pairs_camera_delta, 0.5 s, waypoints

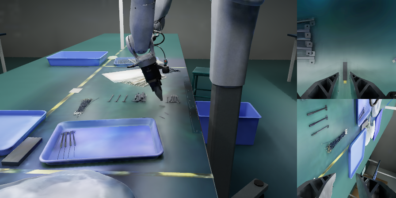R -79 -269 1293, -47 65 -60, -3 -69 -73, 22. L 48 -1 1075, 34 89 29, -11 34 -93, 12. Camera 398, -1 -94 -34

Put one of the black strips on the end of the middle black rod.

R: position x=+0 y=+0 z=+0 rotation rx=+0.1 ry=+0.1 rz=+0.0 grip=+1 | L: position x=+6 y=+21 z=+7 rotation rx=-0.1 ry=-0.2 rz=-0.1 grip=+1
